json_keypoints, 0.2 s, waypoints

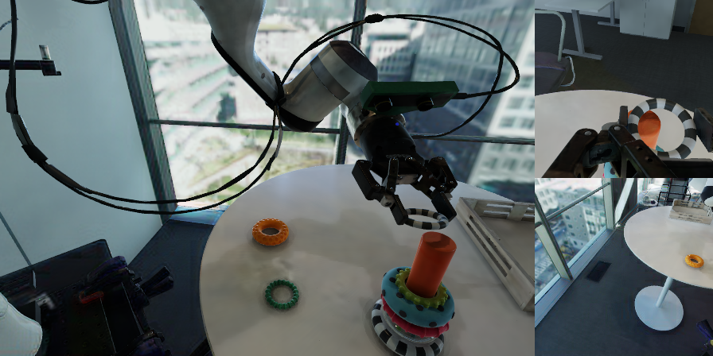R 546 -338 220, -50 -78 -37, -84 54 1, 62. Camera 203 -437 432, 54 70 -47, 79 -61 0
{"arm": {"points": [606.4, -243.7, 263.8, 580.4, -359.6, 219.6, 511.5, -315.5, 220.1]}}

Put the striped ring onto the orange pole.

{"arm": {"points": [607.1, -254.1, 272.6, 578.7, -367.5, 230.7, 523.0, -335.4, 230.7]}}
